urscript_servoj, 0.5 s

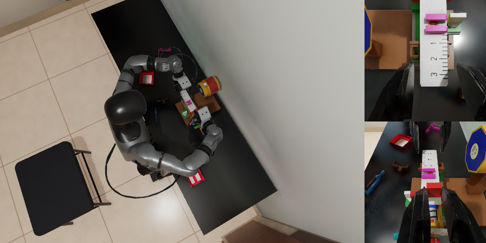R joints -87 -60 89 16 75 -7 57, 309 -27 182, -4 89 -46, 100 4 0, 15. L joints -73 66 -53 2 -28 34 -72, 305 106 142, 2 -56 -83, -100 -3 0, 47. Camera 87 -322 1257, 12 25 -96, 90 -44 0
servoj([-1.5122, -1.0506, 1.5549, 0.2826, 1.3019, -0.1299, 0.9920]) # right
rq_move(206) # right
servoj([-1.2757, 1.1543, -0.9261, 0.0277, -0.4923, 0.6010, -1.2482]) # left
rq_move(105) # left

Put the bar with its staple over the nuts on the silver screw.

servoj([-1.4946, -0.9890, 1.5731, 0.2974, 1.2773, -0.1339, 0.9381]) # right
rq_move(255) # right
servoj([-1.2398, 1.2586, -0.8317, -0.0577, -0.6042, 0.6357, -1.2141]) # left
rq_move(103) # left
